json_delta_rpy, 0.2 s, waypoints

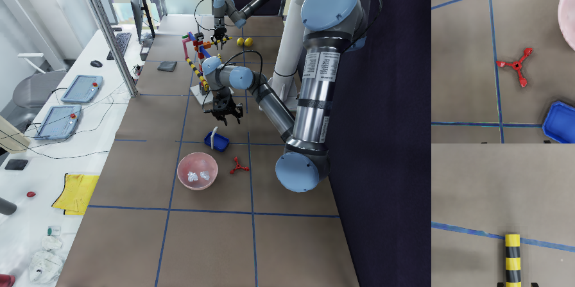R 401 -460 85, -2 21 -98, 99 16 2, 32. L 315 444 241, -31 10 -95, 95 -6 -31, 59. Camera 360 1117 1016, 3 -58 -82, -100 -4 -2

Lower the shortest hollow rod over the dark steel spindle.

{"right": {"position": {"x": -0.4, "y": -0.3, "z": -0.6}, "rotation": {"roll": 0.1, "pitch": 0.4, "yaw": 0.2}}, "left": {"position": {"x": -5.7, "y": 16.8, "z": -90.3}, "rotation": {"roll": 18.4, "pitch": -6.1, "yaw": 6.1}}}
